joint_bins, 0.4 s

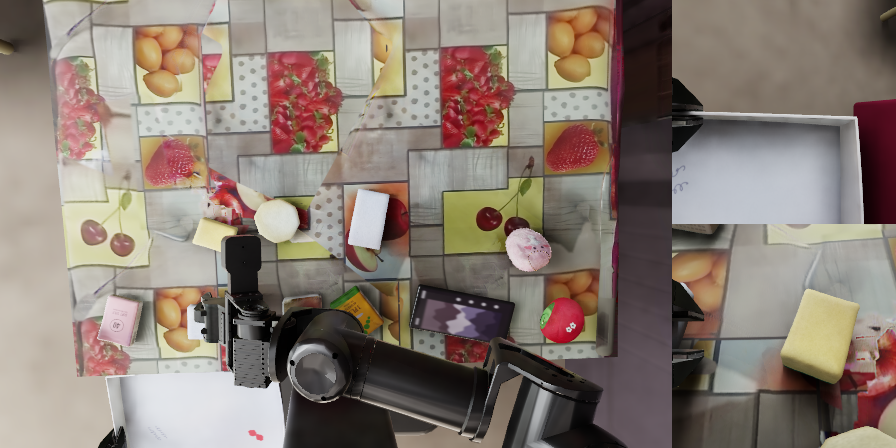R joints 1 -5 77 -85 -87 13 -56, 74 191 23, 1 39 -92, 0 -92 -39, 22. L joints 41 24 -76 -20 90 -58 -12, -205 396 -75, 40 2 -91, 5 -100 0, 3. Camera 296 18 875, -11 -1 -99, 1 -100 1

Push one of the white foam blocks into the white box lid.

146 130 135 129 119 107 130 49 128 128 128 128 128 128 128 0
